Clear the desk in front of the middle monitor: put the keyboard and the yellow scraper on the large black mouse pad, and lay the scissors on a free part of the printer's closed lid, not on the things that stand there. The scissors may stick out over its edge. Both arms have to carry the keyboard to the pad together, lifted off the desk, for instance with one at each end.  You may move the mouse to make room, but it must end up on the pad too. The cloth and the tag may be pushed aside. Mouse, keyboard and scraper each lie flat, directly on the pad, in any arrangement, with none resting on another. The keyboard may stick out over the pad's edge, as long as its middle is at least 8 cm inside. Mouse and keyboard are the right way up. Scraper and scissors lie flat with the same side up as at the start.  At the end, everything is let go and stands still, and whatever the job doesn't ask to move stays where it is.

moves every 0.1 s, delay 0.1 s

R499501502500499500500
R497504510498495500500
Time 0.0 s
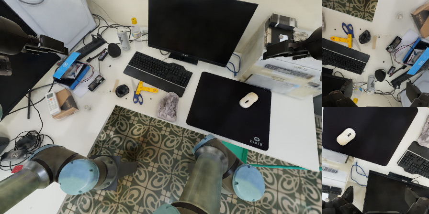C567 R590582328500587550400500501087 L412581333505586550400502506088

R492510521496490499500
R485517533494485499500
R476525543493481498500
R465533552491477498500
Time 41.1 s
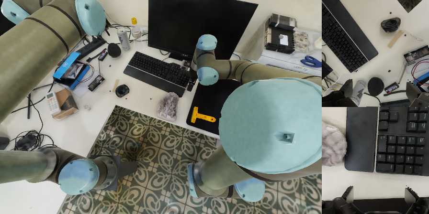C567 R544677361500600500540500592087 L428612384501597525413513453088

L512589559489477496500
L509592552489478497500
L506591543490480497500
L504586535491481498500
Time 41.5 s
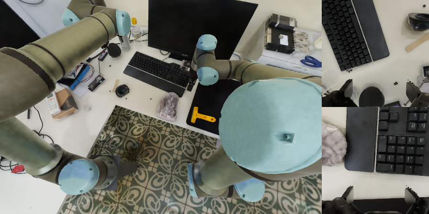C567 R544677361500600500540500592087 L433645405501599511430508429088

L503578527492483499500
L501566520494486500500
L500550513495490500500
L499530507497494500500
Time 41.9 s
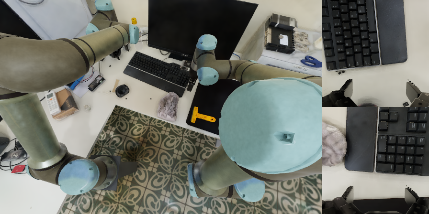C567 R544677361500600500540500592087 L434672415500600502446502416088

L500513503
L500504501
hold
hold
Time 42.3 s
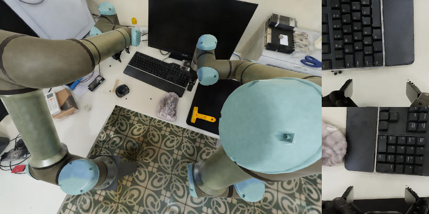C567 R544677361500600500540500592087 L434677416500600500449500414088

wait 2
R500506500 L500506499
R499512500 L499512499
R499517499 L499517498
R499517498 L499517499
R499517498 L499517498
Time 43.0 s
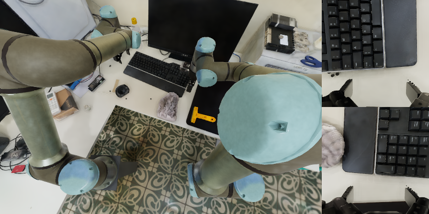C567 R544681361500600500540500592087 L434681416500600500450500414088

R499517499 L499517498
R499516499 L498517498
R499512499 L499511499
R498510499 L500510499
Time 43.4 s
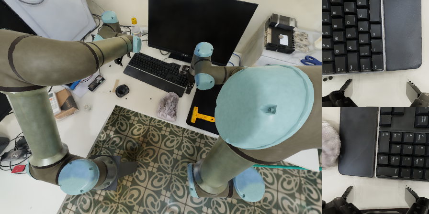C567 R544687361500600500540500592087 L433687416500600500450500414088

R498510500 L501510499
R499509499 L502510499
R498507500 L503507498
R496505501 L505505497
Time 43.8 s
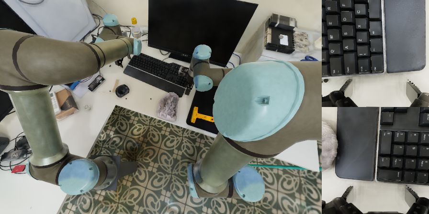C567 R543690361500600500540500592087 L433690415500600500450500414088

R495503502 L505503497
R496501502 L505502498
R497500501 L504501498
R497500501 L504500498
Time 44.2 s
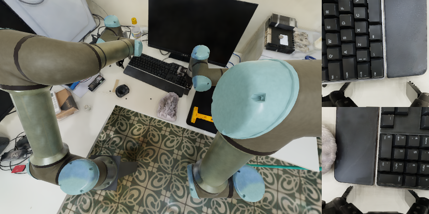C567 R542691362500600500540500592087 L435691415500600500450500414088

R498499500 L503499499
R498499500 L503498499
R498497502 L503496497500499499500
R499494503500498500500 L502493496
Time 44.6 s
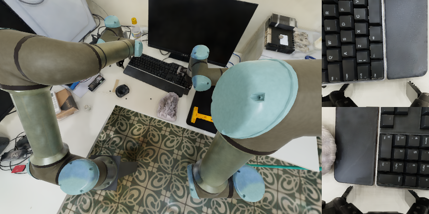C567 R542691362500600500540500592087 L435691414500600500450500413088

R501490505 L502490494500498499500
R502488507501496500500 L502488494500498500500
R502485508501496500500 L501486493500497500500
R502484507501496500500 L501484494501497500500
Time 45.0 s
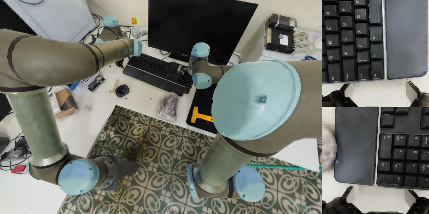C567 R542688363501600499537500593087 L434689412500600499453500412087

R501488505 L503489496
R500494503 L504494498
R499498502 L504498500
R499498502 L504498500
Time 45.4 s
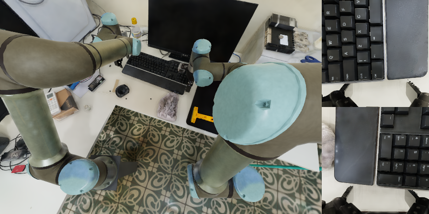C567 R543685364501600500535500594087 L433686411500600500455500411087

R499498502 L504498500
R499498501 L504498500
R499498501 L504498500
R499498501 L504498500
R507490497 L513490496
R515482493 L521482492
R531471486 L537471484
R540466481 L546466479
R535476483 L541475481
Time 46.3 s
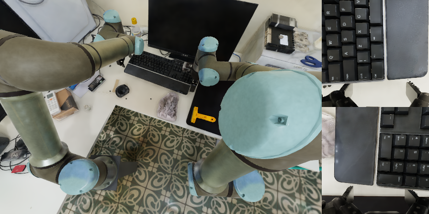C567 R550679360501600500535500594087 L441679408500600500455500410087

R522489489 L528489488
R513499493 L519499492
R514498494 L520498493
R514499494 L520498492
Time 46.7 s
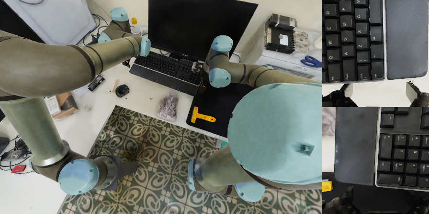C567 R560675356501600500535500594087 L450675403500600500455500411087

R514499494 L519498492
R513498494 L519498492
R509498496 L515498494
R509498496 L515498495
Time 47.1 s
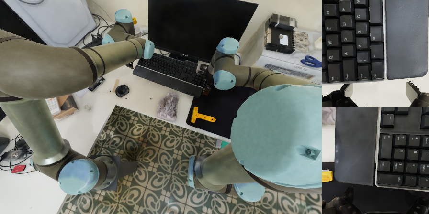C567 R565675353501600500535500594087 L455676401500600500455500411087

R511499495 L517498494
R514499494 L520498492
R514499494 L520498492
R513499494 L519498492
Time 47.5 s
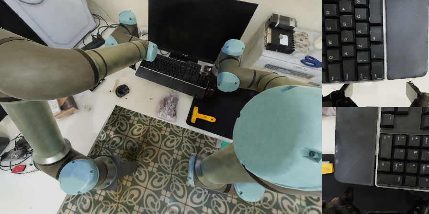C567 R569675351501600500535500594087 L460676398500600500455500410087

R513499494 L519497492
R513499494 L519498492
R510498496 L516497495
R510498495 L516498494
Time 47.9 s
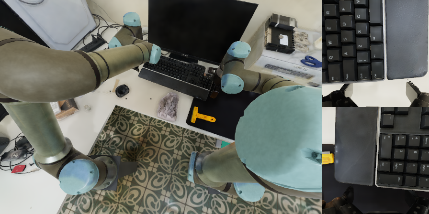C567 R575675349501600500535500594087 L465676396500600500455500410087

R511499495 L517498494
R513499493 L519498492
R513499494 L519498492
R513499494 L519498492
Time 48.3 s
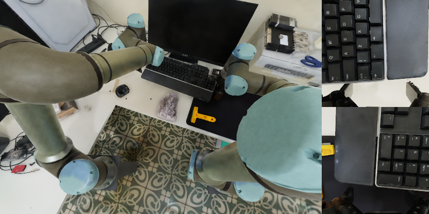C567 R579675346501600500535500594087 L470676394500600500455500410087

R514499494 L520498492
R514499493 L520497492
R509499495 L516497494
R509499495 L515497494
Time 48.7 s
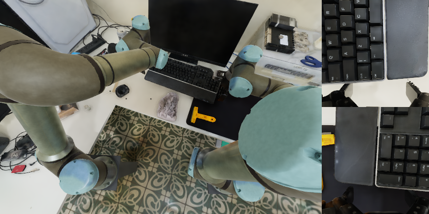C567 R584675344501600500535500594087 L475676391499600500455500410087

R510499495 L516498494
R514499494 L520498492
R514500494 L520498492
R514500493 L520498491
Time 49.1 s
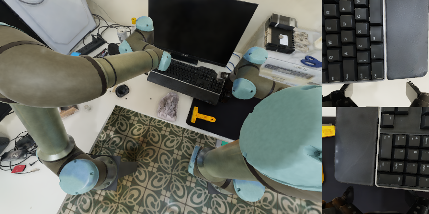C567 R589676342501600500535500594087 L479676389499600500455500410087

R513500493 L519498492
R513499493 L519498492
R509499496 L515498494
R509499495 L516498494
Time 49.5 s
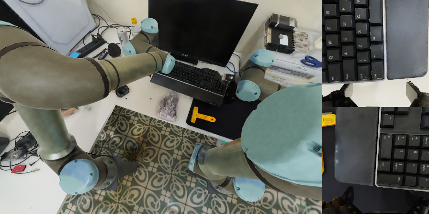C567 R594676339501600500535500594087 L484677386499600500455500411087

R510499495 L517497494
R514500493 L520497492
R513500493 L520498492
R513500493 L519498491
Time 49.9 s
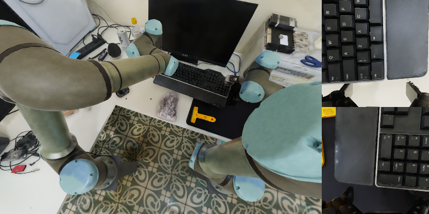C567 R599676337501600500535500594087 L489677384499600500455500410087

R513499493 L519498492
R514499493 L520498491
R509500495 L516497494
R509500495 L515498494
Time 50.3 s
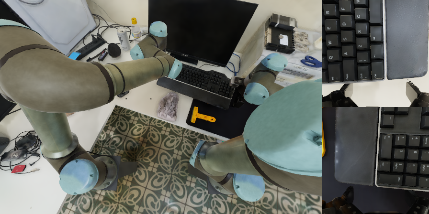C567 R604676334501600500535500594087 L494677382499600500455500411087

R510500494 L516498494
R514500493 L520498492
R513500493 L520498492
R513500493 L519499492
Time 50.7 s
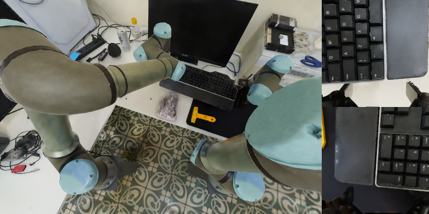C567 R608676332501600500535500594087 L499677379500600500455500411087

R513500493 L519499492
R513500493 L519499491
R509500495 L515499493
R509500495 L515500493
